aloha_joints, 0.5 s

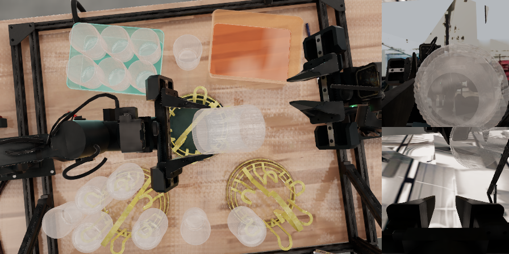R joints -19 48 28 45 -17 9, 52 -154 406, 1 91 41, -100 1 1, 29. L joints 11 91 51 61 8 0, 9 -17 372, -7 -94 34, -100 6 -5, 71. Camera 0 9 799, 4 -1 -100, -11 -99 1
[0.186, 1.583, 0.886, 1.058, 0.138, -0.005, 0.89, -0.330, 0.829, 0.487, 0.791, -0.297, 0.149, 0.37]

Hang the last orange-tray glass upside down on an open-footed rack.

[0.099, 1.555, 0.985, 0.715, 0.158, 0.062, 0.72, -0.332, 0.762, 0.478, 0.726, -0.304, 0.152, 0.38]
